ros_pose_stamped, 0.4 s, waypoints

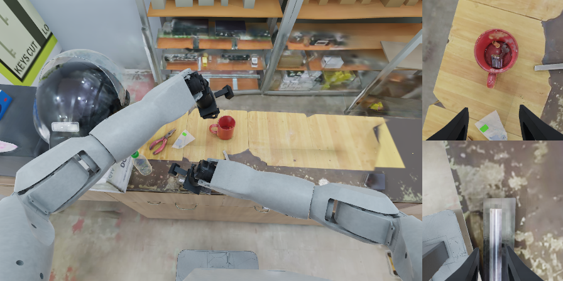R 423 148 43, 10 36 -93, 96 -28 0, 26. L 665 57 214, 19 -32 -93, -95 -28 -10, 49. Base. Head 0 62. Camera 162 62 892, 48 0 -88, 2 -100 1
right_pose: {position: {x: 0.4229, y: 0.1476, z: 0.0426}, orientation: {x: -0.786, y: -0.587, z: -0.153, w: 0.117}}
right_gripper: {position: 0.0258}
left_pose: {position: {x: 0.6645, y: 0.0567, z: 0.2140}, orientation: {x: 0.782, y: -0.595, z: 0.175, w: 0.071}}
left_gripper: {position: 0.0487}
base: {forward: 0.0000, left: 0.0000, turn_left: 0.000}
head: {pan: 0.000, tilt: 1.081}

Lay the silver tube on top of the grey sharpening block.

right_pose: {position: {x: 0.4210, y: 0.1397, z: 0.1071}, orientation: {x: -0.790, y: -0.582, z: -0.148, w: 0.127}}
right_gripper: {position: 0.0536}
left_gripper: {position: 0.0498}
